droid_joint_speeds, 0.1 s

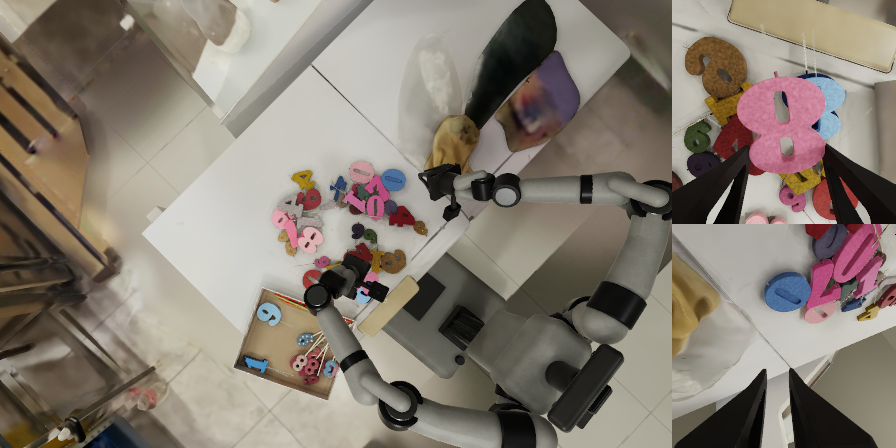R joints -75 74 -84 -118 -49 -3 -37, 455 -223 136, 60 3 -80, 36 88 30, 18. L joints -83 26 -91 -56 5 -61 -69, 421 111 97, -30 -9 -95, -21 98 -3, 58. Camera 517 95 1366, 3 -5 -100, -78 -63 0

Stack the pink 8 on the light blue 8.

[0.07, -0.05, 0.05, 0.00, 0.18, 0.17, 0.00, 0.79, 0.03, 0.10, -0.03, -0.05, -0.14, -0.03, 0.12, 0.80]
